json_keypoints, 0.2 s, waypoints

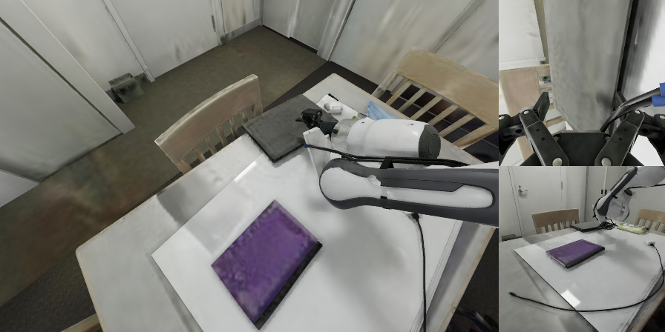R 822 -188 66, 72 -13 -68, -68 6 -73, 88. Camera 655 194 544, 34 -29 -89, -65 -76 0
{"arm": {"points": [736.2, -172.7, 148.0, 859.3, -191.2, 105.2, 785.3, -184.9, 26.4]}}

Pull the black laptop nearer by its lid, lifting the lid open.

{"arm": {"points": [739.3, -173.6, 151.3, 862.4, -192.1, 108.6, 788.3, -185.9, 29.8]}}
